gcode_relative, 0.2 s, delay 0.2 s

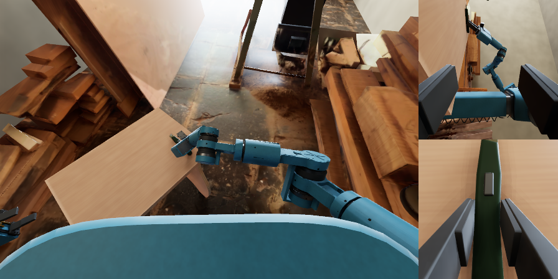R 517 113 600, 41 40 -82, 70 -72 0, 21. L 215 582 671, 43 -90 9, 2 11 99, 54. Base. Camera 65 -1 1262, 59 -1 -81, -2 -100 -1

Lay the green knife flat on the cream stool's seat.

T1 G91 G1 X0.0 Y0.0 Z0.0 A0.0 B0.0 C0.0 S46.8
T2 G91 G1 X0.0 Y0.0 Z0.0 A0.0 B0.0 C0.0 S53.7
